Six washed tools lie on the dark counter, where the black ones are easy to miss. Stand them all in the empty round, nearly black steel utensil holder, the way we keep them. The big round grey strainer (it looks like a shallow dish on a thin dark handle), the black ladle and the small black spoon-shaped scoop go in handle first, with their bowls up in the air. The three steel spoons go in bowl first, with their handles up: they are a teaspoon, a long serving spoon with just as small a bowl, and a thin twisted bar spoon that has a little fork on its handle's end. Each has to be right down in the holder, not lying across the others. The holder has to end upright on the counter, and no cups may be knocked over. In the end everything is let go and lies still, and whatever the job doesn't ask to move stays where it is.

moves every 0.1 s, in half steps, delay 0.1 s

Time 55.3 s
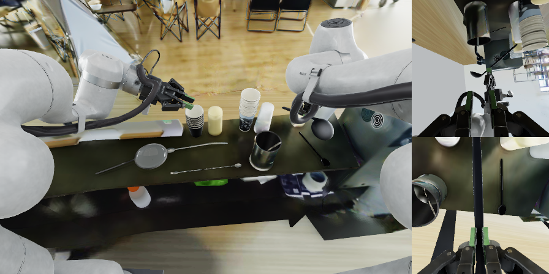C552 R595642383517598498593484534013e579549268 L490627384588546493512493599026e426550276

R482382450458466476490
R480392454458466478490
R476408458458468478490
R473422464458468478490
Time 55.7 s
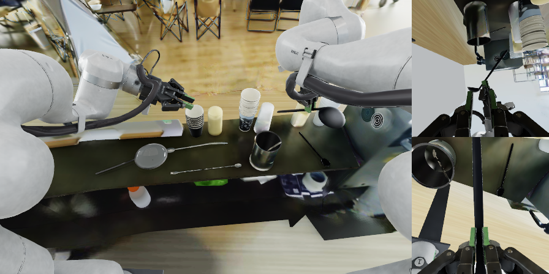C552 R587628375525595484583487554013e576549268 L490627384588546493512493599026e426550276

R469440469456470480490
R468454475458472480490
R485466487467482483490
R493480491477490484490
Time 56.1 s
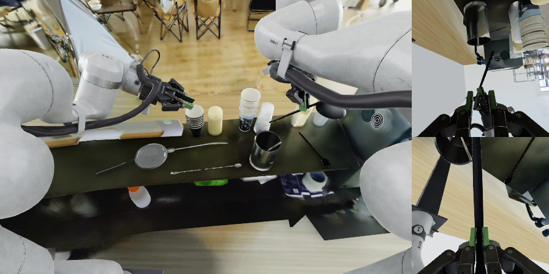C552 R579622370533590471572496569013e573551273 L490627384588546493512493599026e426550276

R501490492485496487490
R503492488489498487490
R503490486493500487490
R505488486493500487490
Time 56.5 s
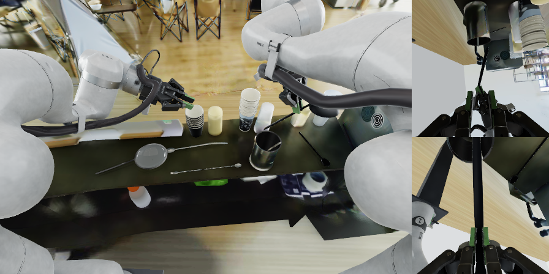C552 R575625370535588467569500572013e572553276 L490627384588546493512493599026e426550276

R507486485495500488490
R509486485495502488490
R509488485495502488490
R510490483495502488490
